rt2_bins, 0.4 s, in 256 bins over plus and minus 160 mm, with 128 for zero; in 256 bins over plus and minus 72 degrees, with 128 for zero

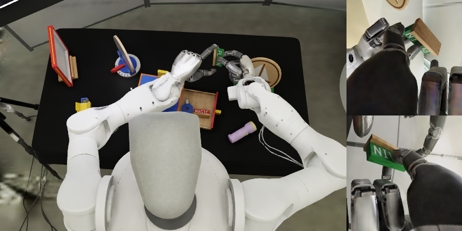R 550 -171 234, 50 83 -22, -65 54 54, 10, tips -38 -86 195, -37 -103 195, -22 -79 98, -2 -81 91, 17 -86 81. L 540 -142 229, 49 -79 -38, 63 2 78, 79, tips -53 54 198, -54 146 198, -24 80 97, -4 80 92, 15 86 82. Camera -12 -11 1218, 31 1 -95, 3 -100 0

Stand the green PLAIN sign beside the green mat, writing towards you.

0 110 101 100 101 130 147 255 128 128 128 128 128 128 128 128 128 128 128 128 128 128 128 114 156 133 123 143 124 45 128 128 128 128 128 128 128 128 128 128 128 128 128 128 128
